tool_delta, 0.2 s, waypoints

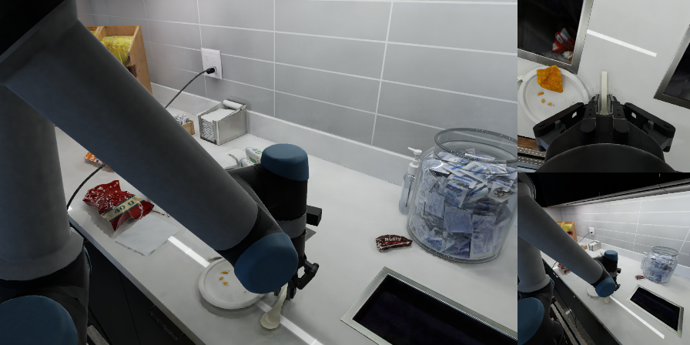R 38 540 501, 0 100 0, 90 0 -44, 20. Camera 569, -1 48 88, 100 2 0

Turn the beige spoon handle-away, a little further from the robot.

R500500490500500500505
